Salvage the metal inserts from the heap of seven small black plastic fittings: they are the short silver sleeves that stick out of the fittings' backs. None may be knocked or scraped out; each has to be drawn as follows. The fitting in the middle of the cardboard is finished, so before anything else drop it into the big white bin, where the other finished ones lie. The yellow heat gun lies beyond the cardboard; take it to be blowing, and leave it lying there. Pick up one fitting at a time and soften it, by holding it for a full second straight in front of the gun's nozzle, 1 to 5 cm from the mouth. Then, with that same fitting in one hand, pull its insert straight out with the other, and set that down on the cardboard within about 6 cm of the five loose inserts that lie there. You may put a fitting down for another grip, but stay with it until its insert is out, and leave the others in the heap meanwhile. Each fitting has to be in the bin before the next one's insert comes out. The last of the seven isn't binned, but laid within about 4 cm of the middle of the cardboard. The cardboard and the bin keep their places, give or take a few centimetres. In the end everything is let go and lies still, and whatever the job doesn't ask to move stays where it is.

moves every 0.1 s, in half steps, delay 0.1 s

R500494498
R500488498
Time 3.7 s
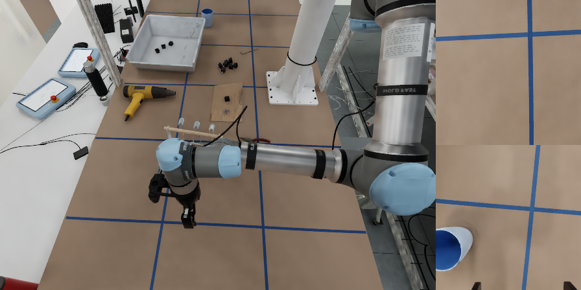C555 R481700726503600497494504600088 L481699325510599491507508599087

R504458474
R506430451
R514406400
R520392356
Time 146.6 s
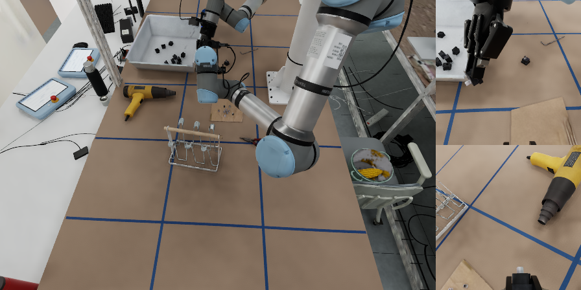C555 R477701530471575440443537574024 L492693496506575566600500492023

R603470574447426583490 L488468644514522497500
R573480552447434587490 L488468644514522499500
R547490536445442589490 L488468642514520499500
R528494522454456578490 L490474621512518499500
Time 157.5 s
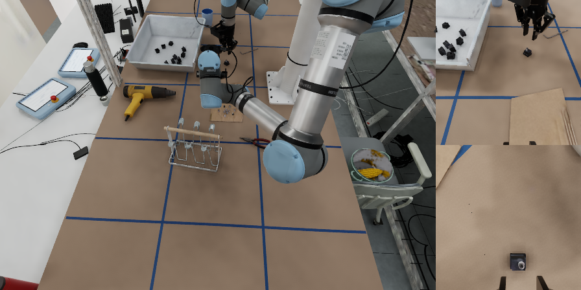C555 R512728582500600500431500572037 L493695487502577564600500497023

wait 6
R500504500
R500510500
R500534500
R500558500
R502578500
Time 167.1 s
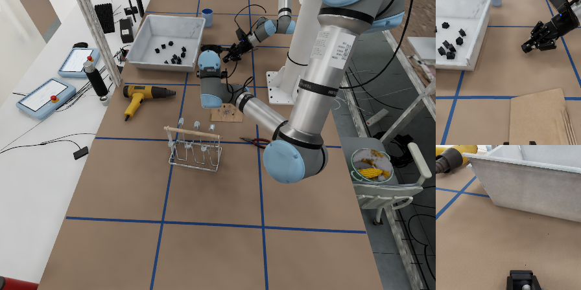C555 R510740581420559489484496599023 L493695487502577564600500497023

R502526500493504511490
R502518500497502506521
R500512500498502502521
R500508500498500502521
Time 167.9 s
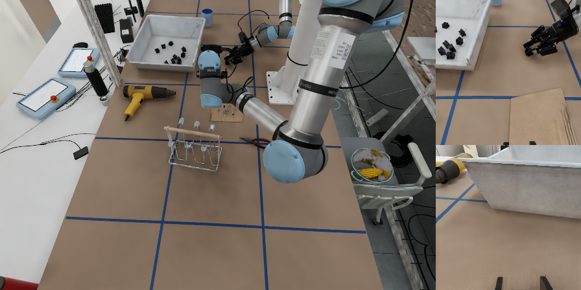C555 R510743581416553488486500599044 L493695487502577564600500497023

hold
R500490500
R500478500
R500442500
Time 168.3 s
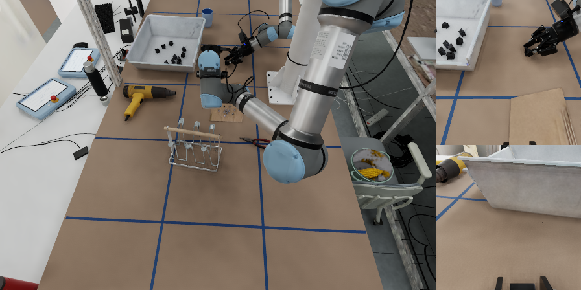C555 R510744581416553489486500599044 L493695487502577564600500497023

R502410500
R504404502501500490500
R506408501502500482500
R506436501505500461500
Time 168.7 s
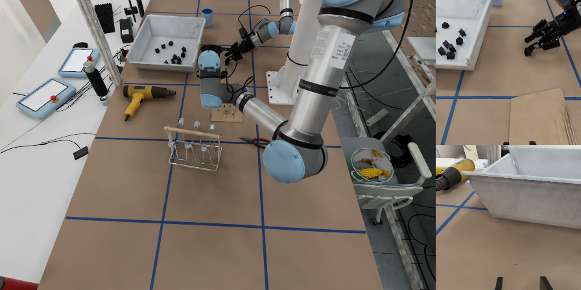C555 R510735581417554489486500599044 L493695487502577564600500497023

R504460504507500445500
R504478504508500431500
R506490503509500421500
R506494503511500417500
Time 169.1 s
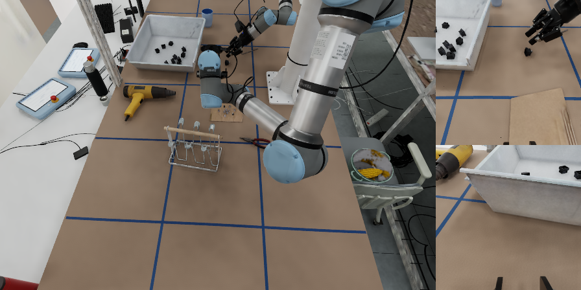C555 R511730581429570491486500599044 L493695487502577564600500497023

R508494503511500413500
R508494503511502411500
R508492501511502411500
R508492501511502415500
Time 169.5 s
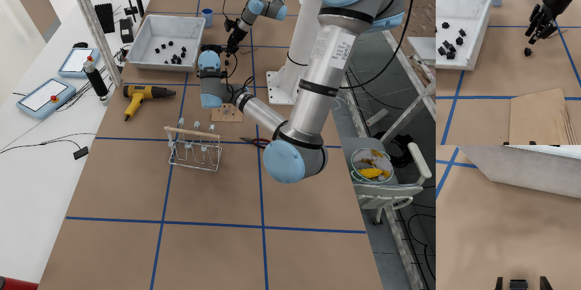C555 R512730582458591495486499599044 L493695487502577564600500497023

R508492501509500419500
R506492499507500435500
R504492500504500451500
R502492498503500470500
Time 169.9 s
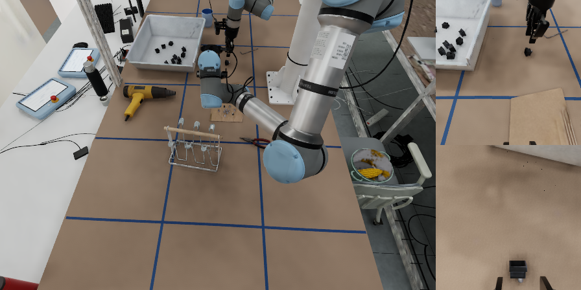C555 R513730582490600499486499599044 L493695487502577564600500497023

R500494498500500482500
R498496500501500490500
hold
hold
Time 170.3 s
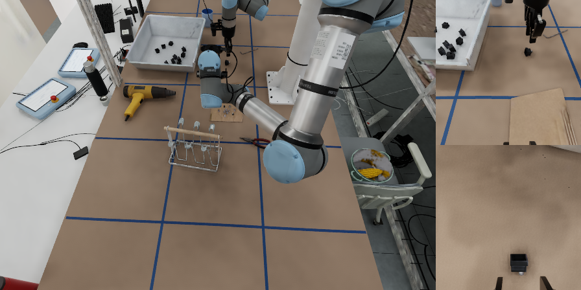C555 R513730582501600500486500599044 L493695487502577564600500497023

hold
hold
hold
hold
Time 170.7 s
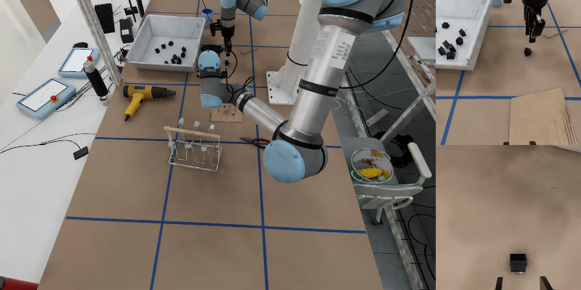C555 R513730582502600501486500599044 L493695487502577564600500497023

hold
R498506498
R496512498500502502500
R490536499500504500500
R486558499500506500500
R488576499
R492586499
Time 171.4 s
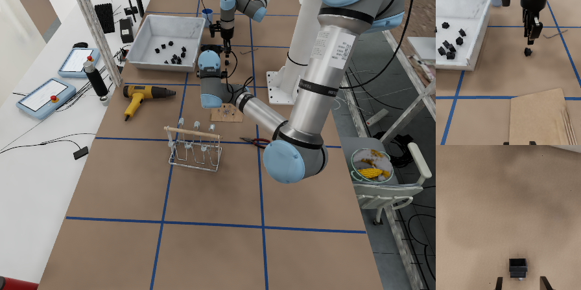C555 R512732582501600501487500599044 L493695487502577564600500497023

R496582498
R500572498
R502556498
R502544498
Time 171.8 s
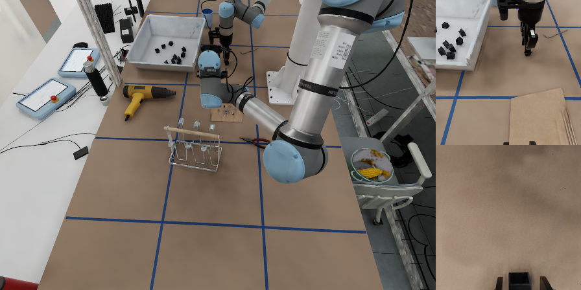C555 R510742582501600500489500599044 L493695487502577564600500497023

R502530498
R502520498
R502512500500500500460
R504506500500500500460
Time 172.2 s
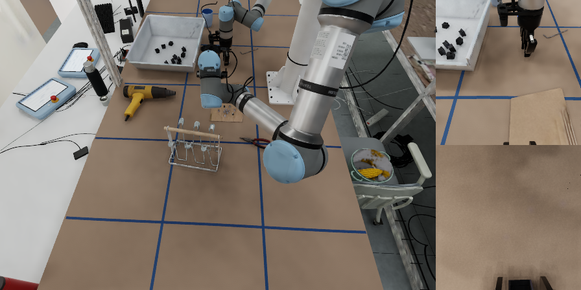C555 R510746582501600500489500599044 L493695487502577564600500497023

R504504500500500500460
hold
R502500500502500500471
R502500500502500500474
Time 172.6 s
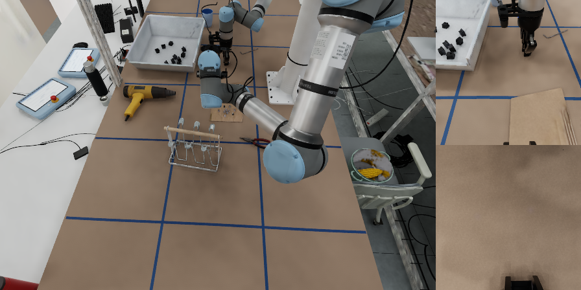C555 R510747582501600500489500599027 L493695487502577564600500497023

R502500502502500500474
R502500502500500498474
hold
hold
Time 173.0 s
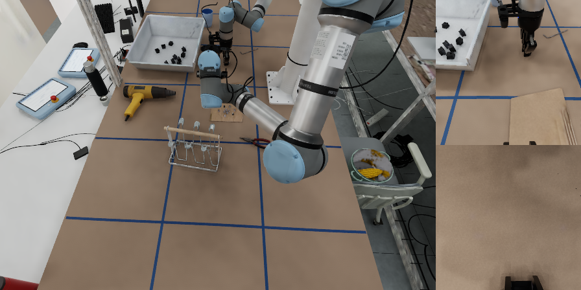C555 R510747582501600501489499599027 L493695487502577564600500497023

R502492502
R500486502
R500468502
R498450502
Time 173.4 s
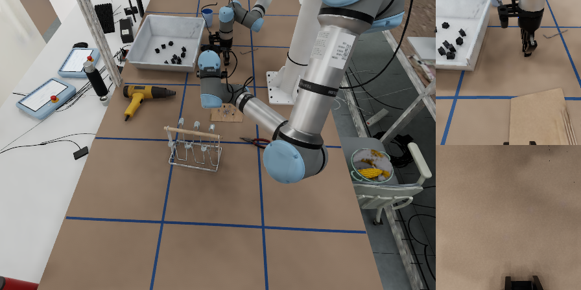C555 R511747581502600500489500599027 L493695487502577564600500497023

R496428500
R496412500
R482408477498502504490
R468410455497504508490
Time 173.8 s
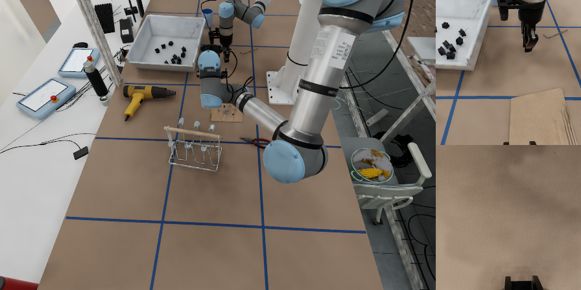C555 R511740581502600500489500599027 L493695487502577564600500497023

R440430407491506517490
R416450367488510523490
R396468334482512528490
R380482313480514530490
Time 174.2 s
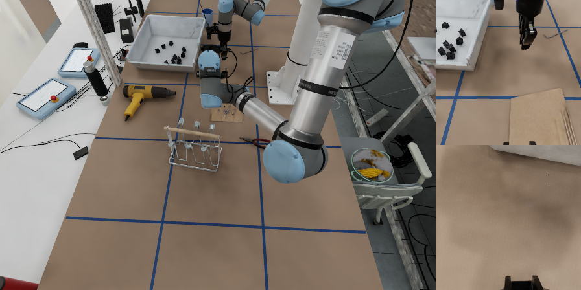C555 R505732572496600498491502600027 L493695487502577564600500497023

R371490304478514530490
R363492301476514530490
R351494308478514530490
R342494315478512528490
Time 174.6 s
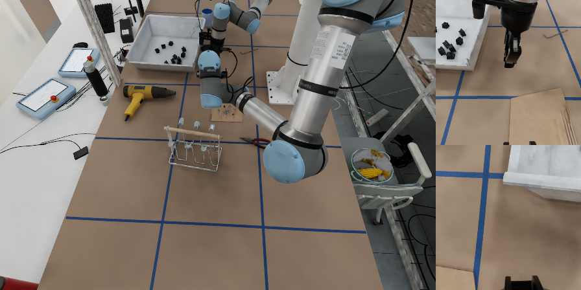C555 R490731549483598490496510599027 L493695487502577564600500497023

R333504323482510524490
R323512332486508519490
R324530344491506513490
R327544354495504508490
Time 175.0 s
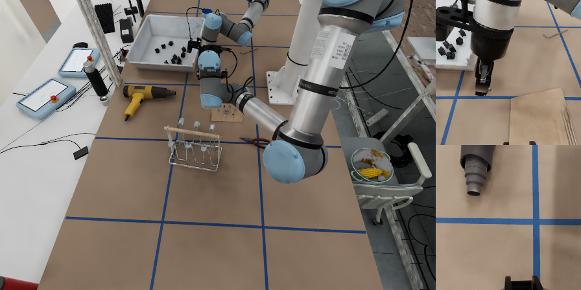C555 R471732527473595483499517598027 L493695487502577564600500497023

R350548384
R372548412
R407536444
R433526470
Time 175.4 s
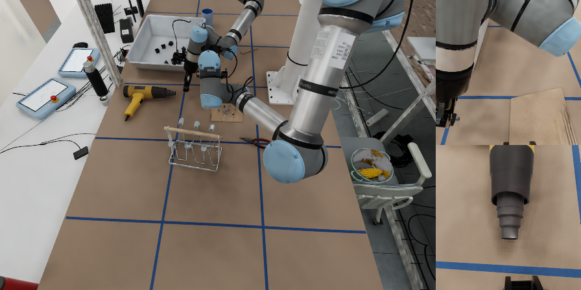C555 R452739512470594482500519598027 L493695487502577564600500497023

R457514486
R473504494
R484498497
R490496499
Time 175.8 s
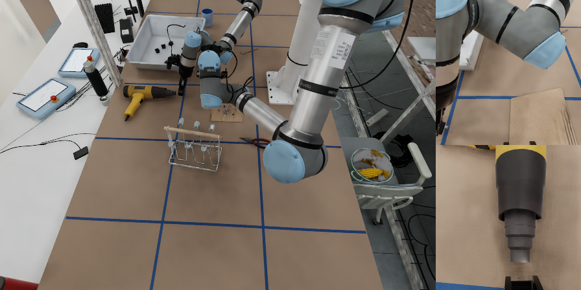C555 R447742509470594482500519598027 L493695487502577564600500497023

R492494499
R494494501
R494494501
R496494500
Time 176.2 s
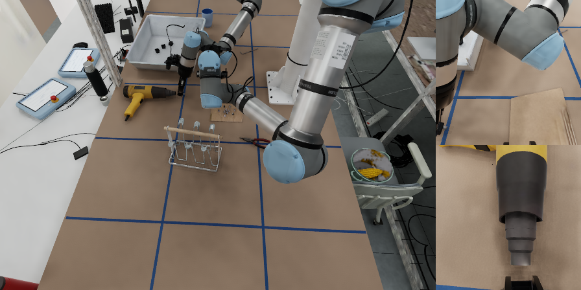C555 R446742509470594482500519598027 L493695487502577564600500497023

R498496500
hold
hold
hold
hold
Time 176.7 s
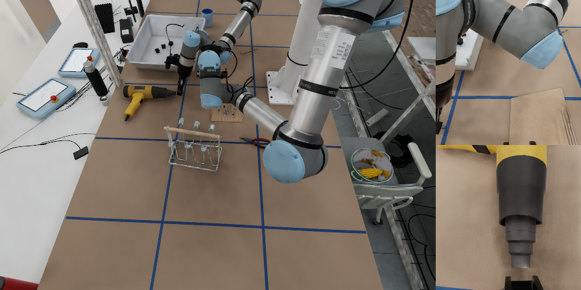C555 R445741509470594482500519598027 L493695487502577564600500497023

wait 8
R506496503
R511488507
R534450525496504498490
R558416541494508497490
R587378561477528490490
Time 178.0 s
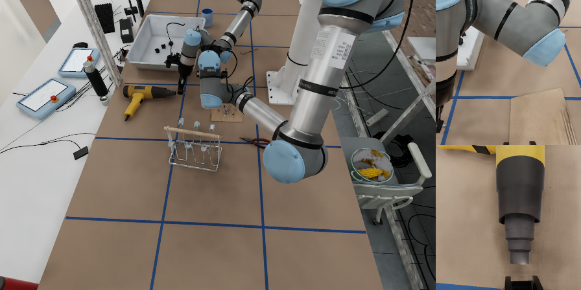C555 R447739510470594482500519598027 L493695487502577564600500497023

R609350577461546485490
R624358590442570475490 L501500512500502500500
R633376597429586466490 L500502522502504500500
R639412599420598455490 L497504554502508500500
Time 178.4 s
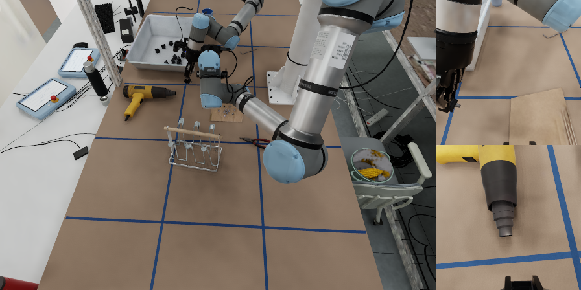C555 R459724518472592473518533593027 L493695487502577564600500497023

R641440598415602445490 L497508581504512500500
R641462598412602437490 L495512609504516500500
R643476596412600429490 L493514627506518499500
R627484584413598423490 L494514639506520499500
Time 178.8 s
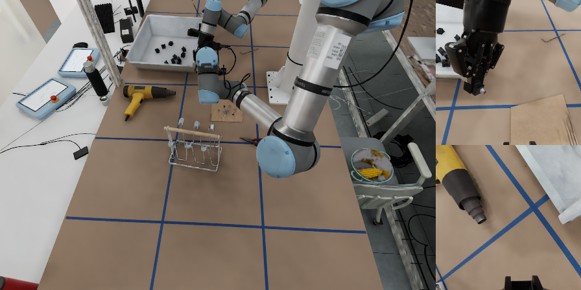C555 R475716530474585453561552560027 L492696495505576565600500492023

R613488573415594417490 L492514645506522499500
R581490551416588411490 L492514647506522499500
R555492533418582407490 L492514647506522499500
R532494519428568414490 L495512629506518499500
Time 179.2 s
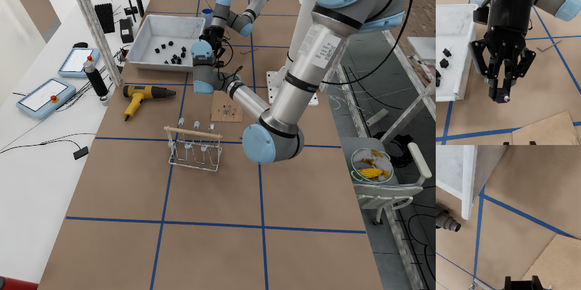C555 R489715538477572434591539511027 L491697512511574566599500484023

R519496510439556423490 L495510613506516499500
R508496505457538445490 L499506580506510499500
R502496504473524464490 L501504554504508500500
R500498504484514479490 L503502530
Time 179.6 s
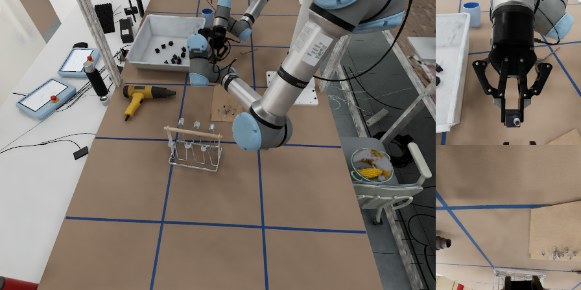C555 R492714540481559422598507481027 L490699526515573567597500478023

R498498502491508491490 L503502516
R498498500496504496490 L503502510
L502502506
L502500504
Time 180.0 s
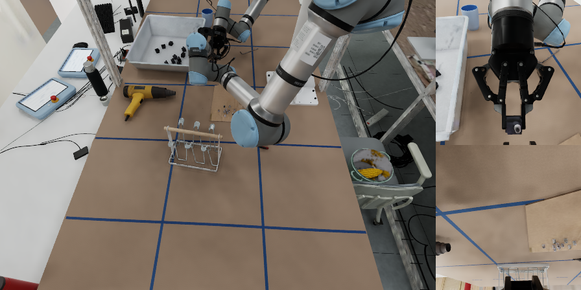C555 R492714540481556420597500476027 L490699528516572567597500476023

hold
hold
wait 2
L502504502
L502508506500496502500
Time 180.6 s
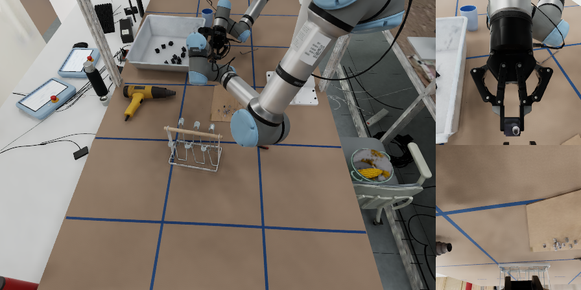C555 R492714540480556420597500476027 L491699529517572567597500476023

L506522518
L509534529501494506500
L509544539500496504500
L510552545
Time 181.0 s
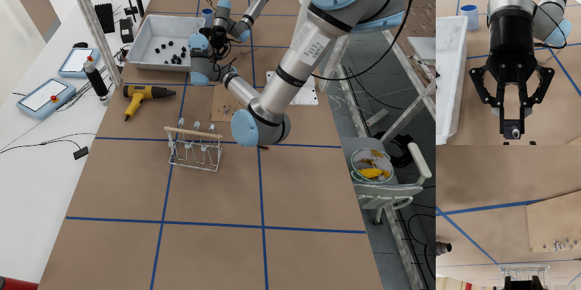C555 R492714540480556420597500476027 L491701531515572568597501477023

L508548544
L507542538
L504530528
L502522520
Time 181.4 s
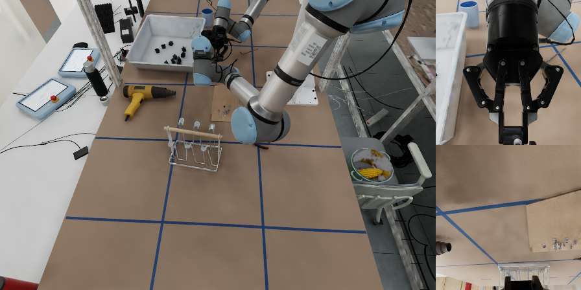C555 R492714540480556420597500476027 L492707536514572568597502478023

L501514514
L501508508
L500506504500500500477
L498504502500500500477
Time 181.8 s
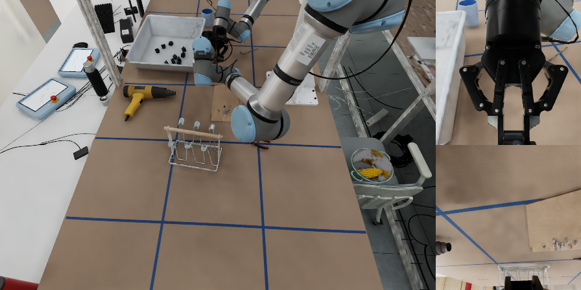C555 R492714540480556420597500476027 L493709538514572568597502478023

L498502502500500500477
hold
L498500500500500500489
L500500500500500500493
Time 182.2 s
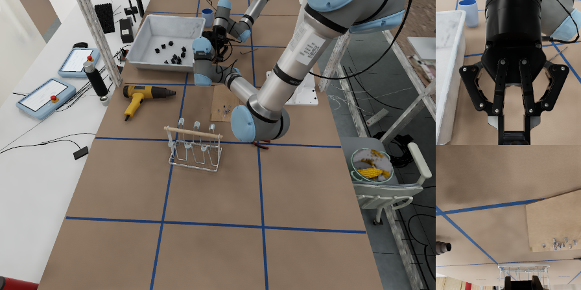C555 R492714540480556420597500476027 L493709538514572568597502478007

L500500500500500500493
L500498498500500500493
L500496498
L498492494
L497488490
L497482484
L494476478
L495468462498498500493
L494462448494498501493
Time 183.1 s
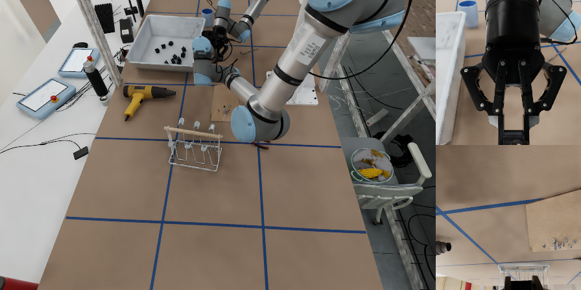C555 R492714540480556420597500476027 L493707537514572568597502478007

L499468420480496502493
L507476395468494503493
R504502500502498500490 L516494362452490502493
R508502499504498500490 L524508335440488503493
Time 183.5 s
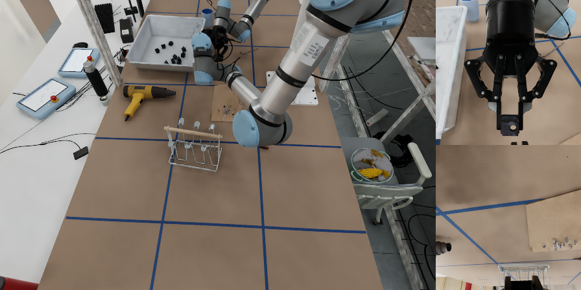C555 R492714540480556420597500476027 L492704531513575565598502478007

R530508495516492497490 L529542315432484506493
R549514492526488496490 L531568301426482506493
R575522488538480495490 L535598294424482508493
R595530486548476494490 L539620292422482509493
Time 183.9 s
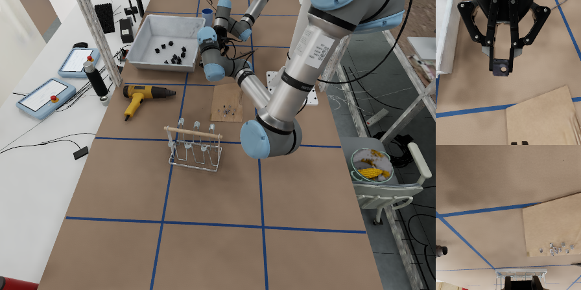C555 R494715540483561422598500478027 L495708509508591541599499485007

R603532485550472494490 L536634306426484508493
R605532485551470492490 L533640321433484510493
R587524489542476492490 L525640363448488506493
R570516492532480493490 L518638400464492505493
